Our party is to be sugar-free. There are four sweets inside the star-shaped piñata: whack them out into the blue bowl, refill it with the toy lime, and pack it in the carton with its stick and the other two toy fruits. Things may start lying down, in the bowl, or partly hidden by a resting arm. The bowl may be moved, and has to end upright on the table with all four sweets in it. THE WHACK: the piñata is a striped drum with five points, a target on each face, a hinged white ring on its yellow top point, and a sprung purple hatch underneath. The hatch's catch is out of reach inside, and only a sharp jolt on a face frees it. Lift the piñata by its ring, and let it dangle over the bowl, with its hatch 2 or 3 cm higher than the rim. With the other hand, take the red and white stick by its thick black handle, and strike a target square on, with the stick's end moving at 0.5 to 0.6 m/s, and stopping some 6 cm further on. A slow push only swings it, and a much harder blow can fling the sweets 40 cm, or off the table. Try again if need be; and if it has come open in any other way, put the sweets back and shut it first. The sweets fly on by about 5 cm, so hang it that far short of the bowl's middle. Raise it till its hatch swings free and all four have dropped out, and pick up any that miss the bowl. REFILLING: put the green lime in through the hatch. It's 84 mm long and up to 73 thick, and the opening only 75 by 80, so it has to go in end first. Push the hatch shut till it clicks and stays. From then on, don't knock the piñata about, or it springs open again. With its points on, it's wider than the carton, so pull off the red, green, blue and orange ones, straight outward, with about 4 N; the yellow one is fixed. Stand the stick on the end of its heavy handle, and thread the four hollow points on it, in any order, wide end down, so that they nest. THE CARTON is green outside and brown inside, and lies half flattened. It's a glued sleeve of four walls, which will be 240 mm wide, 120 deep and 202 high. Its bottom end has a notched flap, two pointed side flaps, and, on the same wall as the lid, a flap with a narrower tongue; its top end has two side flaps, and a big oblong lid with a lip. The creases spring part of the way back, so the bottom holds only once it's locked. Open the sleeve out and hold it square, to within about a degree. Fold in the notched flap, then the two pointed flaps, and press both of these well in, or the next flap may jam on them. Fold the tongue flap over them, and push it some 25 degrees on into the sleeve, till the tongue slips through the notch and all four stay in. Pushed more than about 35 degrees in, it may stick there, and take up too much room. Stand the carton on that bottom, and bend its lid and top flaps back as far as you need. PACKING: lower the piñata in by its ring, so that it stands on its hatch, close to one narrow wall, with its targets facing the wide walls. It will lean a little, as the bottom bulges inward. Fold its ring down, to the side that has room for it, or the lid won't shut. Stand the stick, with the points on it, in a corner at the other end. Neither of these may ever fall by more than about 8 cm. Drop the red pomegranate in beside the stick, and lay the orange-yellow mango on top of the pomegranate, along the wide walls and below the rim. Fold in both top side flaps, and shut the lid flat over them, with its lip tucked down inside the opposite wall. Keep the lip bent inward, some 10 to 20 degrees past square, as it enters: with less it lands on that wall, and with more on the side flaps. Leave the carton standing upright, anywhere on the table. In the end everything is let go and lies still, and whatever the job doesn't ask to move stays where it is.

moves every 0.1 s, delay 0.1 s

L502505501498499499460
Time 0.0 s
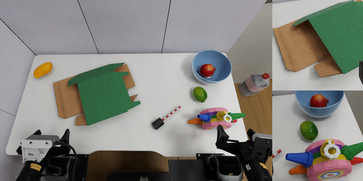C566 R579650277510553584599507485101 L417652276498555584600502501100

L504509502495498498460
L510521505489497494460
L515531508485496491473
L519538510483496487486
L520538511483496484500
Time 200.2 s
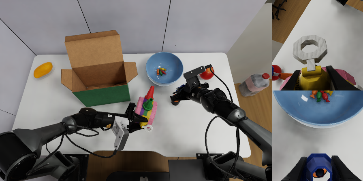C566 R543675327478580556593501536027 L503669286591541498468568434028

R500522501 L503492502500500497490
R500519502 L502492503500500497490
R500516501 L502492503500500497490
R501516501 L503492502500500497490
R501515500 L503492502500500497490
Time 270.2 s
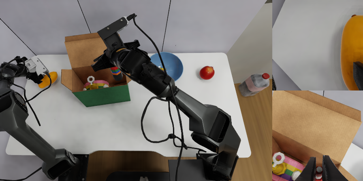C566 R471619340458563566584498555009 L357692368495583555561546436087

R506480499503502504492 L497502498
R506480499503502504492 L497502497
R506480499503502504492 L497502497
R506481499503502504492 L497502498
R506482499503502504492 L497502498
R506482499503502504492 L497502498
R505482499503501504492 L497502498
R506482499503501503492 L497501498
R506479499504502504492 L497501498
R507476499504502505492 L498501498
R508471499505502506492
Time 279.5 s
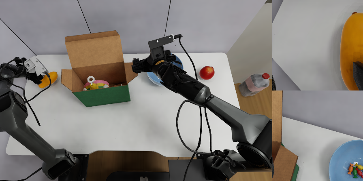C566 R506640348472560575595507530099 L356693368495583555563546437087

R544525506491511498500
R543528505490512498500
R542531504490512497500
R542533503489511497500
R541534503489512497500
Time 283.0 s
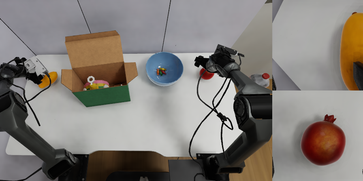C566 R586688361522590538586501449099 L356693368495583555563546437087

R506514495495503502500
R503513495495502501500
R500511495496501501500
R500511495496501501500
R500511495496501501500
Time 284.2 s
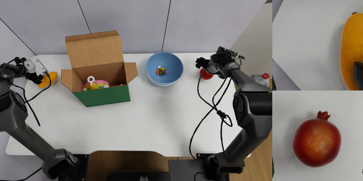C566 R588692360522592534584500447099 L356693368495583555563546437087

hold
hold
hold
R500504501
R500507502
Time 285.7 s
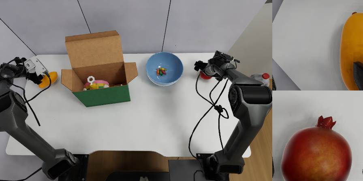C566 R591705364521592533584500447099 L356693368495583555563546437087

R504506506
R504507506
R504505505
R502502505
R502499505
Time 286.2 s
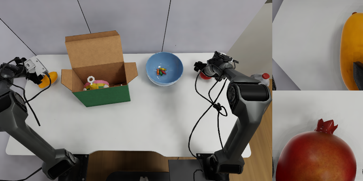C566 R591708364521592532584499446099 L356693368495583555563546437087

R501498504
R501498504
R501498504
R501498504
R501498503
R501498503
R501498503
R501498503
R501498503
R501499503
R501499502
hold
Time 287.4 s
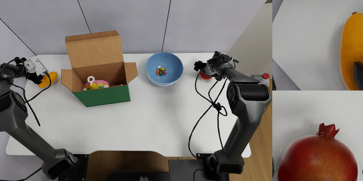C566 R592708366522592534585500447099 L356693368495583555563546437087

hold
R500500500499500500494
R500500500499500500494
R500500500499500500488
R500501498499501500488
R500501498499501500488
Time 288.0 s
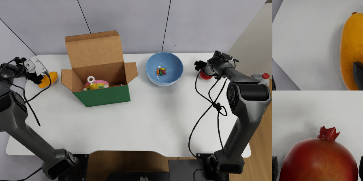C566 R592707366522591534585500447087 L356693368495583555563546437087

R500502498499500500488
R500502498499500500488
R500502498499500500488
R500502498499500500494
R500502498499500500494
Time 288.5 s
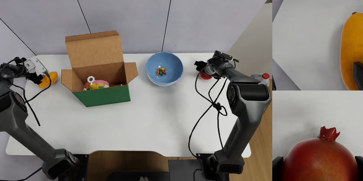C566 R592707366522591534584500446076 L356693368495583555563546437087

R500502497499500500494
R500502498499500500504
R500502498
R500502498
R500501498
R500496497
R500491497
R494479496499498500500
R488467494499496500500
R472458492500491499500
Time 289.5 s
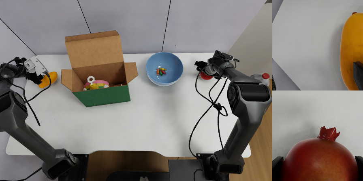C566 R592705365522592533585499447076 L356693368495583555563546437087

R457455489501486498500
R446456486501482498500
R442459481501480497500
R442461479501479497500
R443461479502479497500
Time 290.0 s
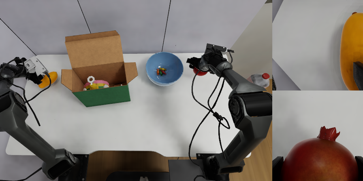C566 R575687362517590540594498466076 L356693368495583555563546437087

R444461479502479498500
R444461479503479498500
R444461478504479498500
R443461479504478498500
R444459480505479499500
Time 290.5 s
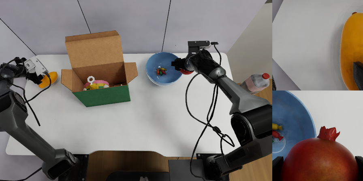C566 R551671356507587549600495495076 L356693368495583555563546437087

R444458481506479499500
R443456482507479500500
R442457482507479500500
R448462484506482501500
R454468486505484501500
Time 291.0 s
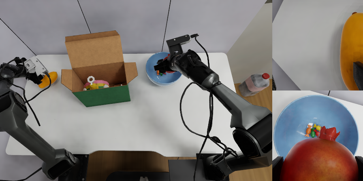C566 R528656351492582556597493524076 L356693368495583555563546437087

R458472487504486501500
R472481490502490500500
R470485491502490500500
R465489492501490499500
R457488492502488499500
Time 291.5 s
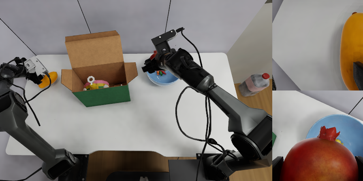C566 R514646348482578559592492538076 L356693368495583555563546437087

R468492493501491499500
R468496494501491499500
R463498496501490498500
R456498497501489498500
R452502498501489498500
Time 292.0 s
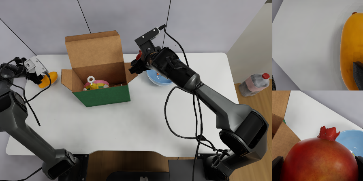C566 R499643347476577559586489550076 L356693368495583555563546437087

R453505499501489498500
R454507500501490498500
R468505498500493498500
R472505498500494499500
R473505498500494499500
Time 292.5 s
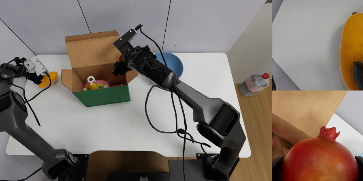C566 R483646349471577557579486559076 L356693368495583555563546437087

R472504499501494499500
R475505497500494499500
R479504496500495500500
R484502496500496500500
R486501496500497500500
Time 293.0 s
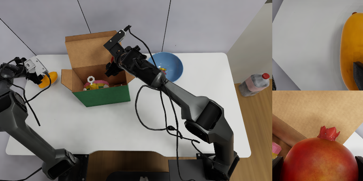C566 R474649350469576557576484563076 L356693368495583555563546437087

R487500496500497500500
R487500496500497500500
R487501496500497500500
R487501496500497500500
R489501495
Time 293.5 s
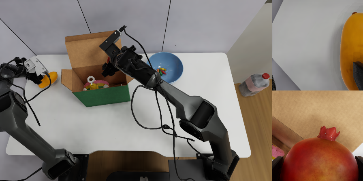C566 R470650351468576557574483565076 L356693368495583555563546437087

R493499495
R495498495
R496498495
R496498495
R496499494
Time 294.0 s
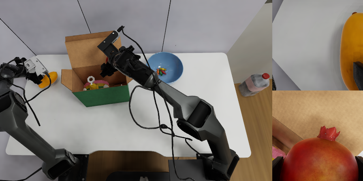C566 R469650351467576557574483565076 L356693368495583555563546437087

R496499494
R496499494
R496499494
R496499495
R496499495
R496499494
R497499494
R497498494
R496502494 L503501496498501498500
R496505494 L505502492496501496500
R496513493500498501500 L511503483491502491500
R495518493501499502500 L515504476488503488500
R495510494502499503500 L511502481490503491500
R494508495503499504500 L510501482490503491500
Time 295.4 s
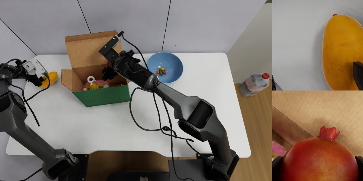C566 R469657350468577555573483566076 L359695362504588548566533433087

R495507495503499504500 L508499483490503492500
R495506495502499504500 L507500484491502493500
R496506495 L506502487493502495500
R496504495501498501500 L503502492495502497500
R496502495 L501501495497501498500
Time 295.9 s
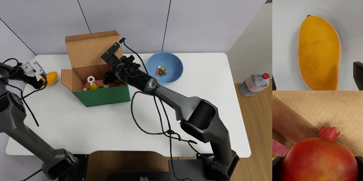C566 R468664349467576556574484566076 L363695357514591538567520428087

R496501495 L500500496497501499500
R496503495 L500500496
R497505495500499500500 L500500497
R497507495 L499500498
R498507495499499499500
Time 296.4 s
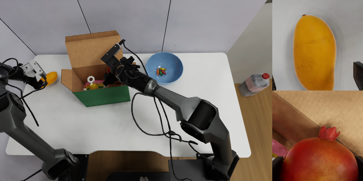C566 R468665349466575557573483566076 L363695356515592537567518428087

R498507495
R498506496
R498506496
R498506495
R499506496
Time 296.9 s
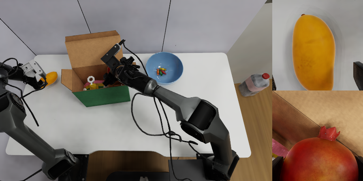C566 R468665349466575557573483566076 L363695356515592536567517427087

R499506496
R498506496
R498506496
R498506496
R498506496
R499506496
R499506496
R499505496
R499505497
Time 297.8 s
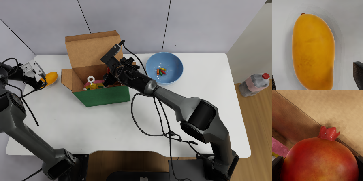C566 R467665348466575557573483566076 L363695356515592535566517427087

R499504498
R499504498
R499504498
R499503498
R499503498
R499504498
R500504498
R499504498
R499504498
R500504498
R500504498499500499514 L501503501
R499503498499500499511 L502506502
R499503498499500499506 L502513505
R500500498 L504519508502500501500
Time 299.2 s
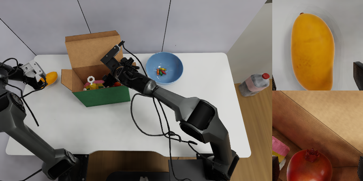C566 R467667348466576556573483566087 L363696355516592535567516427087

R500498498 L505523510
R500497498 L506522511
R500497498 L508519510
R500497498 L508516509501502500500
R500497498 L508513508
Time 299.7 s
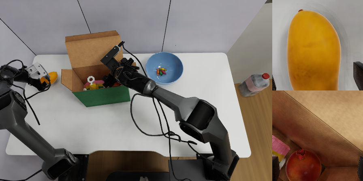C566 R467667348466576556573483567087 L363704358514592536567517428087

R500497499 L507511507500502499500
R500497499 L506509508
R500497500 L506507508
R500497500 L506506508
R500497500 L506506508501502500500
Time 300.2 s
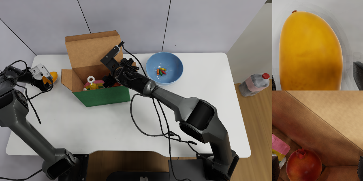C566 R467667348467576556573483567087 L364709359516593534566515427087

R500497500 L505504508
R500497500 L504502507
R500497500 L503500506
R500497500 L503499505
R499498500 L503498506
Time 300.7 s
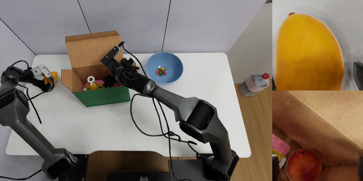C566 R468667348467576556573483567087 L365711359516593533566515426087

R499498500 L503498505
R499498500 L504498505
L504499505
R499498500 L504499505
L504499505
L504499505
L504499505
L503499504
L502499503
hold
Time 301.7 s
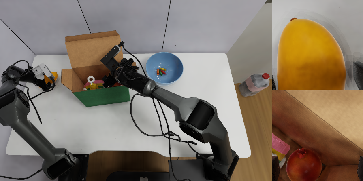C566 R468667348467576556573483566087 L365710360516593534566516426087

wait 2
R500494500500500501494 L500500500500500500494
R500489500500500501494 L500500500500500500494
R503478498501499501488 L500499500500500500488
R508470495501498501488 L500500500500500500488
R517469488503496504488 L500500500500500500488
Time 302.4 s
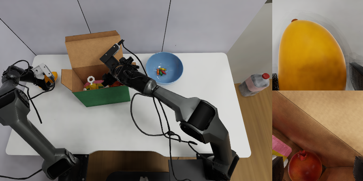C566 R467663347465575556573484567074 L365710360516593534565516426075

R525470483505494507488 L500500500500500500488
R524479484505494508488 L500499500500500500488
R527487484505495509488 L500500500500500500488
R532493483506495510488 L500500500500500500488
R534496482506496511488 L500499500500500500488
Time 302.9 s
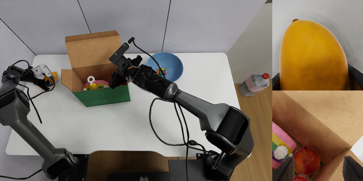C566 R476651340453568557569488571052 L365710360516593534565516426062

R534504484506497511488 L500500500500500500494
R534511484505498510488 L500500500500500500494
R534517484505498510488 L500500500500500500494
R533524488504500509488 L500500500500500500504
R531528491503501508488
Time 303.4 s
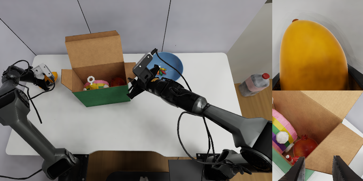C566 R490653332442556559568493573029 L365710360516593534565516426062

R530531493503502508488
R524532504505503510488
R518530514506503511490
R511521515505503509492
R501514517505502508495
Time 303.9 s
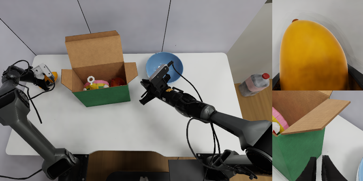C566 R500663332437543564571498571005 L365710360516593534565516426062

R495508517505501507500
R493506518505501506500
R494504517505501505500
R496502516504501505500
R498502513503501504500
